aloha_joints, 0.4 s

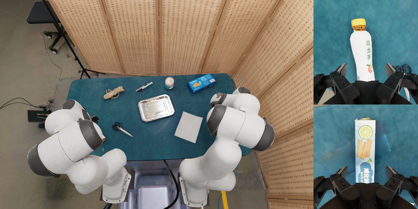R joints -12 11 -16 -141 6 151 16, 421 -479 88, 0 0 -100, -100 7 0, 85. L joints 40 -8 -6 -162 -2 154 -51, 303 457 105, 0 0 -100, 67 -75 0, 85. Camera -87 -29 1203, 46 3 -88, 4 -100 -1
[0.705, -0.142, -0.107, -2.834, -0.029, 2.692, -0.897, 1.00, -0.202, 0.186, -0.281, -2.465, 0.106, 2.637, 0.287, 1.00]

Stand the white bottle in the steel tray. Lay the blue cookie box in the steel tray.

[0.724, -0.097, -0.106, -2.820, -0.024, 2.721, -0.966, 1.00, -0.217, 0.226, -0.275, -2.439, 0.130, 2.650, 0.258, 1.00]
